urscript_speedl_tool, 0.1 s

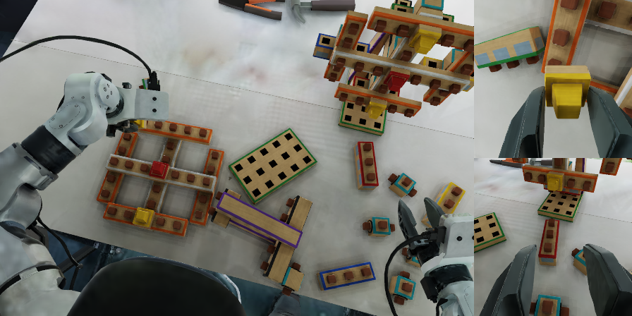R 286 545 142, -7 32 95, 100 1 7, 39. L -198 595 325, 9 96 25, -1 26 -97, 31. Camera 687, 0 92 38, 100 0 0

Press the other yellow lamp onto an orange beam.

speedl(in_tool([0.000, 0.000, 0.000, 0.00, 0.00, 0.00]), a=5) # right
rq_move(134) # right
speedl(in_tool([-0.007, 0.006, 0.027, 0.00, 0.00, 0.00]), a=5) # left
rq_move(255) # left
